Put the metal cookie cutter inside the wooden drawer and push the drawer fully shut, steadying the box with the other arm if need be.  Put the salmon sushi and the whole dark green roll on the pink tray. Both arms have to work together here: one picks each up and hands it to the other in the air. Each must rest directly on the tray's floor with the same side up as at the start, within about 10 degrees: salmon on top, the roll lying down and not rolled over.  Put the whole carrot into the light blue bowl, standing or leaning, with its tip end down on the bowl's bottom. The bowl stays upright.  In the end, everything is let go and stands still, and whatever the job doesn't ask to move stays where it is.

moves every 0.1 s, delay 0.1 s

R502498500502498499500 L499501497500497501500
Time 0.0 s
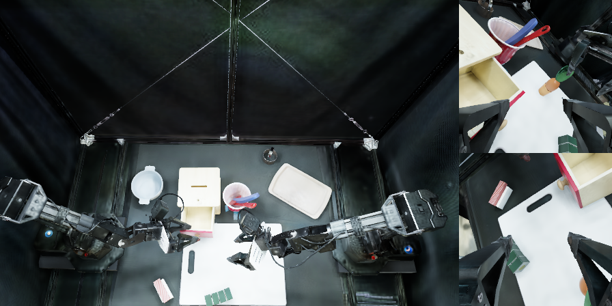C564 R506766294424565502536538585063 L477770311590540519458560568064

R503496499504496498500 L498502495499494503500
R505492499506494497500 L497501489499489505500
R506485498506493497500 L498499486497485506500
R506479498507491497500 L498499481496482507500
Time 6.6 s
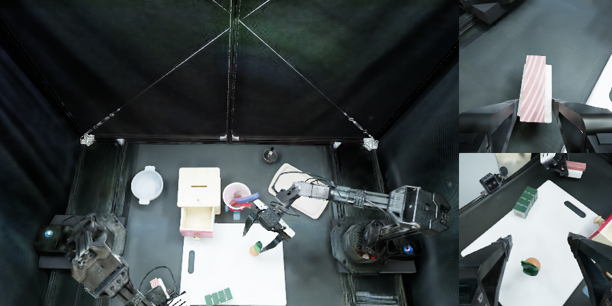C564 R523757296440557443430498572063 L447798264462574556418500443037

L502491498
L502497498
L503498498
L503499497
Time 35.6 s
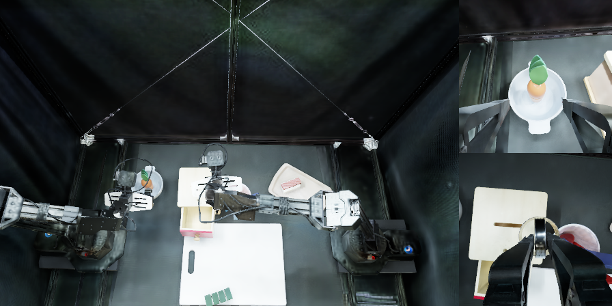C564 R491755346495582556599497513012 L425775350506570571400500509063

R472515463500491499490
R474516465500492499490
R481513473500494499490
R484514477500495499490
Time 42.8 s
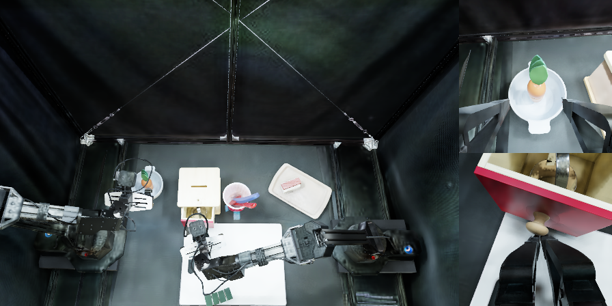C564 R479800320484572567595494529000 L425775350506570571400500509063

R498485521
R498485520
R498485517
R498486515
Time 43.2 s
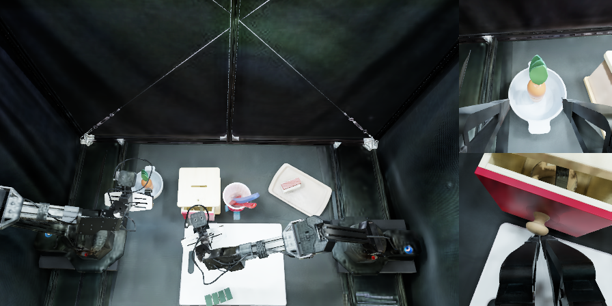C564 R479800325483572567595494530000 L425775350506570571400500509063

R498485514
R498485513
R498485513
R498485512
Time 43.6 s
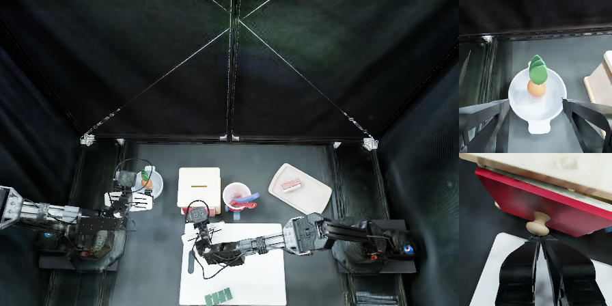C564 R479800328483572567595494530000 L425775350506570571400500509063

R498485512
R498485510
R498485508
R498485506
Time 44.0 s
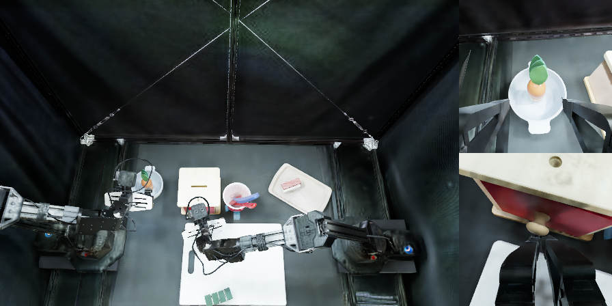C564 R479800330483572567595494530000 L425775350506570571400500509063

R498486505
R498486505
R497485504
R498486504
R498486504
R498487503
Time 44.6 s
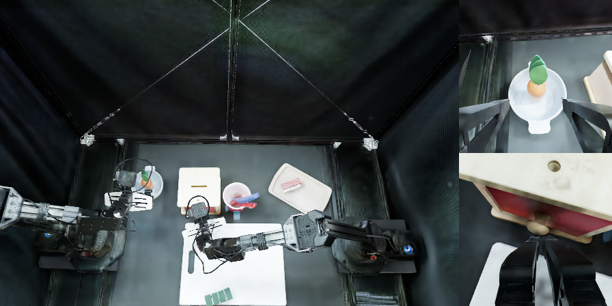C564 R479798331483572567595495530000 L425775350506570571400500509063

R498489503
R499495503
R501500503
R501501503
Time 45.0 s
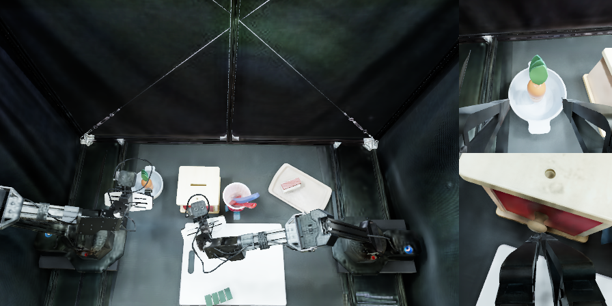C564 R478796331481572567595496531000 L425775350506570571400500509063

R501502502
R501501502
R501502502
R501501502
R501501502
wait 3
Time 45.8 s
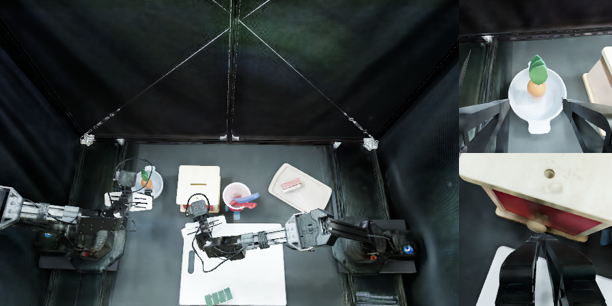C564 R478796332482572567595496530000 L425775350506570571400500509063

hold
R500502499
hold
R500497492 L505501493499504500500
R501495486 L510503486499508501500
R503490478499495499540 L517505476498513501500
R504486471499490498540 L520506470498516500500
R506483467497485497540 L521507466498517500500
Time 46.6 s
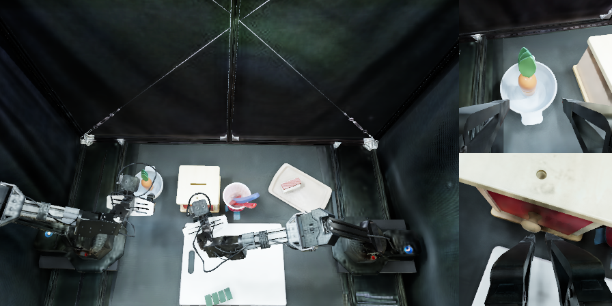C564 R481793330481572567594493534037 L431776342517572568403500524063

R509483466497481496533 L520508465498517501500
R512484469496479496520 L518509465499516501500
R514484471496479496508 L518509465499515500500
R516486471495478496500 L518508464499515500500
